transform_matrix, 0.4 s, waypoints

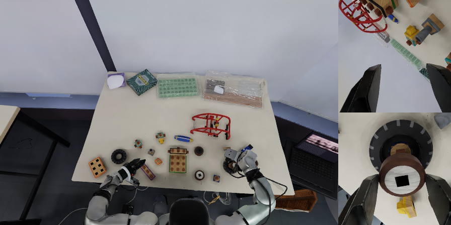R 285 -286 61, 0 2 -100, 85 -53 -1, 51. L 279 216 109, 68 -63 -37, 22 66 -72, 50. Camera 71 60 1021, 48 2 -88, 4 -100 0
right matrix: 0.529 0.848 0.004 0.285 0.848 -0.529 0.017 -0.286 0.017 -0.006 -1.000 0.061; gripper: 0.051
left matrix: -0.694 0.223 0.685 0.279 -0.408 0.662 -0.629 0.216 -0.593 -0.716 -0.368 0.109; gripper: 0.050

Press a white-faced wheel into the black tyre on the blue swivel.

right matrix: 0.560 0.828 0.011 0.292 0.828 -0.560 0.010 -0.273 0.014 0.004 -1.000 0.060; gripper: 0.037
left matrix: -0.693 0.224 0.685 0.280 -0.408 0.662 -0.629 0.216 -0.594 -0.715 -0.368 0.109; gripper: 0.051
